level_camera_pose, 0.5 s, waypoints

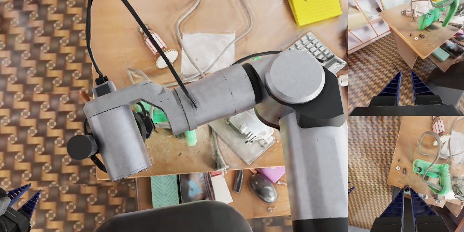R -103 830 104, -11 98 18, 92 3 39, 18. L -338 919 -20, 41 64 65, 85 0 -53, 28. Camera 1012, 0 99 17, 100 0 0
R474708276489598518592503539018 L415730245541564565585500447028

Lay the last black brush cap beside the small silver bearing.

R460735271483598514565500576000 L415730245541564565585500447029
